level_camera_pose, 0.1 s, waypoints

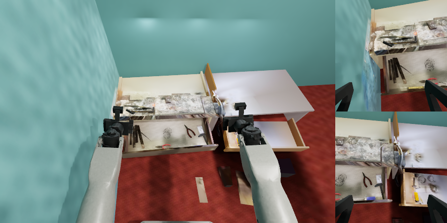R 333 702 448, 6 59 80, 99 -13 2, 89. L -238 723 441, -8 61 79, 99 14 0, 89. Base. Camera 1132, 0 82 57, 100 0 0
R583675362506559580599487502089 L441681360492561579599514500089 B500500500

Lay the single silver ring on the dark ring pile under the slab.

B520503500
